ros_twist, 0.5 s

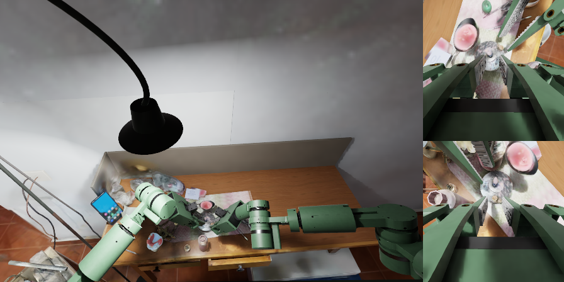R 466 -10 72, 24 35 -91, 82 -58 0, 29. L 479 55 85, 17 -41 -90, -93 -37 -1, 27. Base. Camera 111 -1 903, 71 0 -70, -1 -100 -1

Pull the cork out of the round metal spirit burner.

right_twist: {linear: {x: 0.000, y: 0.000, z: 0.000}, angular: {x: 0.00, y: 0.00, z: 0.00}}
right_gripper: {position: 0.028}
left_twist: {linear: {x: 0.008, y: -0.006, z: 0.002}, angular: {x: -0.05, y: -0.02, z: 0.04}}
left_gripper: {position: 0.027}
cmd_vel: {linear: {x: 0.000, y: 0.000}, angular: {z: 0.000}}
